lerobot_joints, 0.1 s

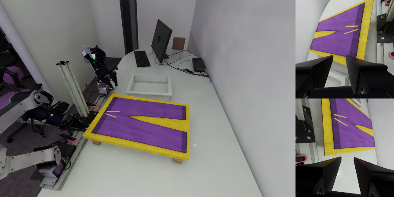R joints 110 54 41 -82 46 28, 90 -155 187, 69 18 -70, 72 -19 66, 35. L joints -46 24 35 -57 -8 47, 134 183 195, 58 -41 -70, -80 -14 -58, 35. Camera 436 -492 679, -10 76 -64, 99 13 0
{"right_j1.pos": 109.8, "right_j2.pos": 53.5, "right_j3.pos": 41.1, "right_j4.pos": -81.5, "right_j5.pos": 45.6, "right_j6.pos": 28.5, "right_grip.pos": 40, "left_j1.pos": -46.4, "left_j2.pos": 24.2, "left_j3.pos": 35.3, "left_j4.pos": -56.5, "left_j5.pos": -8.4, "left_j6.pos": 47.1, "left_grip.pos": 40}

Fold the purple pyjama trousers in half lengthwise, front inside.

{"right_j1.pos": 98.2, "right_j2.pos": 52.3, "right_j3.pos": 42.2, "right_j4.pos": -78.4, "right_j5.pos": 42.5, "right_j6.pos": 26.1, "right_grip.pos": 40, "left_j1.pos": -32.3, "left_j2.pos": 45.3, "left_j3.pos": 41.7, "left_j4.pos": -42.6, "left_j5.pos": 0.2, "left_j6.pos": 40.0, "left_grip.pos": 40}
